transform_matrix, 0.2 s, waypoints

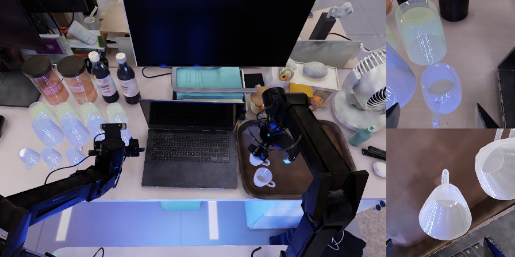R 368 -275 100, 0 1 -100, -79 61 0, 74. L 406 191 75, 84 5 -54, 6 -100 -1, 63. Camera -4 -29 847, 51 -3 -86, -1 -100 2
right matrix: -0.610 -0.792 0.004 0.368 -0.792 0.611 0.006 -0.275 -0.007 0.000 -1.000 0.100; gripper: 0.074
left matrix: 0.543 0.059 0.838 0.406 0.024 -0.998 0.055 0.191 0.839 -0.010 -0.543 0.075; gripper: 0.063

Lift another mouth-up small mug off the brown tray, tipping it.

right matrix: -0.606 -0.795 -0.008 0.363 -0.795 0.606 -0.001 -0.276 0.006 0.006 -1.000 0.099
left matrix: 0.548 0.064 0.834 0.404 0.027 -0.998 0.059 0.192 0.836 -0.010 -0.549 0.075; gripper: 0.064
